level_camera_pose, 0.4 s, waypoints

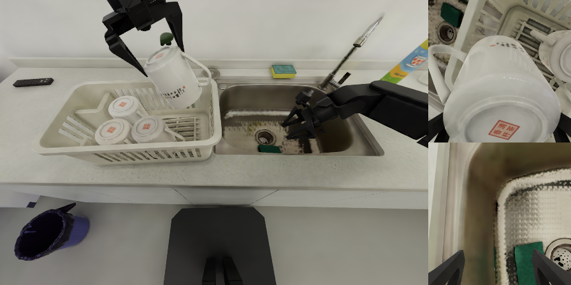R 257 392 279, -68 73 -9, 8 19 98, 62. L -112 163 302, 27 96 -4, -85 22 -47, 90. Base. Camera 413, 0 86 51, 100 0 0
R564598320432573491508519598062 L472541326527596496415522453090 B500500500

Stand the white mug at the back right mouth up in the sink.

R561585318419558492507524597056 L477541326552585494426541447049
